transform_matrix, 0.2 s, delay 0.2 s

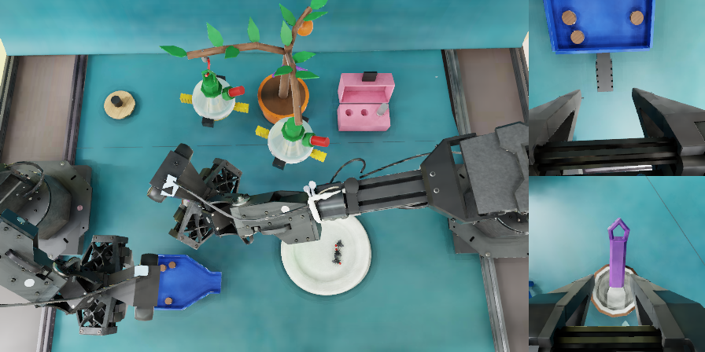R 8 148 109, 30 55 -78, 87 -49 -1, 33. L -145 254 90, -1 -17 -99, -100 3 0, 47. Camera -138 11 796, 26 0 -97, -1 -100 0
right matrix: 0.387 0.871 0.304 0.008 0.674 -0.492 0.551 0.148 0.629 -0.009 -0.777 0.109; gripper: 0.033
left matrix: -0.030 -0.999 -0.010 -0.145 -0.985 0.031 -0.167 0.254 0.167 0.004 -0.986 0.090; gripper: 0.047

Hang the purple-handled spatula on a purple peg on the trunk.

right matrix: 0.422 0.839 0.344 0.019 0.643 -0.544 0.539 0.156 0.639 -0.006 -0.769 0.100; gripper: 0.034
left matrix: -0.030 -1.000 -0.010 -0.145 -0.986 0.031 -0.165 0.254 0.166 0.004 -0.986 0.090; gripper: 0.046
